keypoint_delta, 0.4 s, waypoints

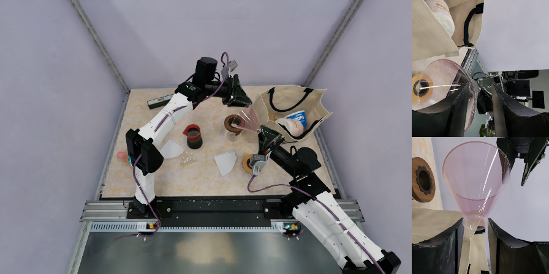R 194 584 359, -67 -1 75, 12 -99 10, 31. L 139 515 446, 97 25 5, 25 -89 -39, 29. Camera 854, -3 87 50, 100 3 0

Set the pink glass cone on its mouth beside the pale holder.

R496495498502483500493543496 L447471510501494507498505500
